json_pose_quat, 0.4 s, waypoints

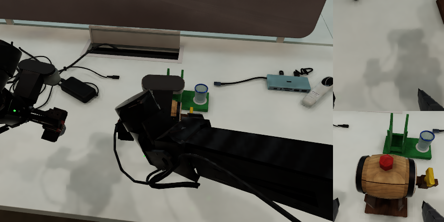R 378 3 137, 82 9 -56, 8 -100 -5, 87. L 328 241 152, 46 -12 -88, -25 -97 1, 86. Camera -37 -53 611, 68 7 -73, 11 -99 0
{"right": {"position": [0.378, 0.003, 0.137], "rotation": [0.040, -0.884, -0.024, -0.465], "gripper": 0.087}, "left": {"position": [0.328, 0.241, 0.152], "rotation": [0.034, 0.963, -0.119, 0.241], "gripper": 0.086}}

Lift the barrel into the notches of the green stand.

{"right": {"position": [0.378, 0.005, 0.135], "rotation": [0.000, -0.874, -0.006, -0.486]}, "left": {"gripper": 0.088}}
